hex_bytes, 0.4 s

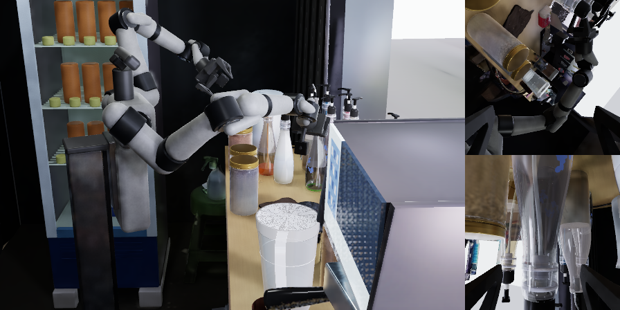R 275 554 1746, 40 57 72, -88 2 47, 70. L -39 443 1926, 54 43 -72, 67 -75 4, 90. Camera 767, 0 34 94, 100 0 0

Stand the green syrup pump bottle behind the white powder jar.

8047EE8EA807804802C1D800800800800800800000
